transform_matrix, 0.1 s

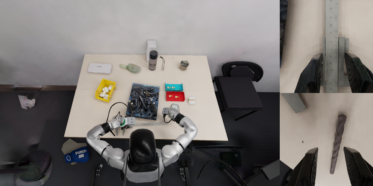R 264 -259 43, -13 -18 -98, 91 -42 -4, 34. L 242 89 15, 0 -37 -93, -100 1 0, 29. Camera -29 12 1076, 45 -2 -89, -6 -100 -1
right matrix: 0.401 0.907 -0.129 0.264 0.891 -0.419 -0.176 -0.259 -0.214 -0.044 -0.976 0.043; gripper: 0.034
left matrix: -0.011 -1.000 -0.001 0.242 -0.931 0.011 -0.366 0.089 0.366 -0.003 -0.931 0.015; gripper: 0.029

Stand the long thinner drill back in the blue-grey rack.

right matrix: 0.452 0.880 -0.149 0.269 0.841 -0.476 -0.257 -0.274 -0.297 -0.009 -0.955 0.042
left matrix: -0.010 -1.000 -0.002 0.242 -0.931 0.010 -0.364 0.089 0.364 -0.002 -0.931 0.015; gripper: 0.000
